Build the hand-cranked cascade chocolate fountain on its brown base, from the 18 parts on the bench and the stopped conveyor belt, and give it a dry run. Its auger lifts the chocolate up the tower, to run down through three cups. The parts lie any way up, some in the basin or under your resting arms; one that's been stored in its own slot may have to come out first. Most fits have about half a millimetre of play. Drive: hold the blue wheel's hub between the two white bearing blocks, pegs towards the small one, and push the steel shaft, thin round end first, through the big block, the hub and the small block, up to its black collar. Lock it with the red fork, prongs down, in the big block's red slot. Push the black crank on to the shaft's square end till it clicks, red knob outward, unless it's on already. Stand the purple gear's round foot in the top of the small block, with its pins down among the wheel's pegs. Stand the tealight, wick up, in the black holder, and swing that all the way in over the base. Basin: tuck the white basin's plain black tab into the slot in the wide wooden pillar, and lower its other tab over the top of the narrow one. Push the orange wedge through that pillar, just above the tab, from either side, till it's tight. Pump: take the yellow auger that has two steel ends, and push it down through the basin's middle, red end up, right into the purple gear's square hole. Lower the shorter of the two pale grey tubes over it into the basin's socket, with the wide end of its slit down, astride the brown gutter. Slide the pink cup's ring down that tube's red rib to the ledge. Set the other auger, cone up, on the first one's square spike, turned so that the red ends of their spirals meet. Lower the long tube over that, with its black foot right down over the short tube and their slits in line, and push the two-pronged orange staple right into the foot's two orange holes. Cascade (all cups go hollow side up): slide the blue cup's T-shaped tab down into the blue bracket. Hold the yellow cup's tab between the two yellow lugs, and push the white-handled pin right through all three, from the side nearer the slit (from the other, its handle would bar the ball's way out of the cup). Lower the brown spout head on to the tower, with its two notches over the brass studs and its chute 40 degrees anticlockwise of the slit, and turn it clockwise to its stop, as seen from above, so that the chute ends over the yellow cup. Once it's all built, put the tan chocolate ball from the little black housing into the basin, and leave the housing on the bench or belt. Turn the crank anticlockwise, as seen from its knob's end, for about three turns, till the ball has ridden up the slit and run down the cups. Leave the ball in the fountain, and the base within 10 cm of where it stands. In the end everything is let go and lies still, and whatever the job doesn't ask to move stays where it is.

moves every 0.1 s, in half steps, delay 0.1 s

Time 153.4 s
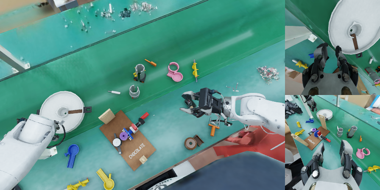C571 R541664303408533522523498597051e653604245 L401701278476596512529496596022e405600203

L474512495495488502500e512486529
L482516497497494501500
L483516495
L487516495
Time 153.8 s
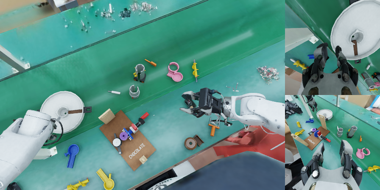C571 R541664303408533522523498597051e653604245 L397704279474596508522498598022e408598209

L488518493497496501500e512488523
L488520493e514482528
L483510495
L487506495
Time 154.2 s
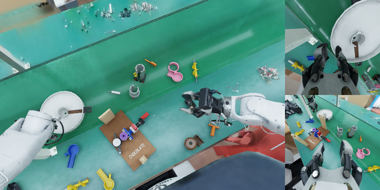C571 R541664303408533522523498597051e653604245 L396707278474596507520499598022e409597212

L493504497
L493502495
L493502495
L494504493
L494504493
L493502495
L493502495
L494504493
L494504493
L493502495
L493502495
L494504493
L494504493
L493502495
L493502495
L494504493
L494504493
L493502495
L493502495
L494504493
L494504493
L493502495
L493502495
L494504493
L491518496
L488528497
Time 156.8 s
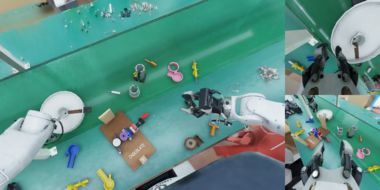C571 R541664303408533522523498597051e653604245 L396707279474596507520499598022e410597213

L490532493
L492522492e511496520
L492518494e515492521
L484512496
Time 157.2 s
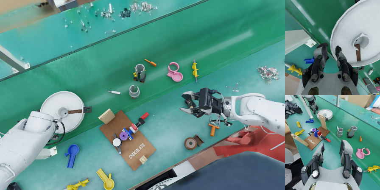C571 R541664303408533522523498597051e653604245 L396712279475597507520499598022e411598215

L486514496
L490518493
L492520492
L491518492e513500516
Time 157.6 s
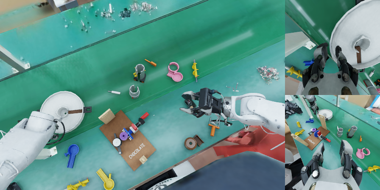C571 R541664303408533522523498597051e653604245 L394714279474596507520499598022e413599218

L492512492498498499478e511496515
L489502495497498501478
L490500498500498500488
L493500497
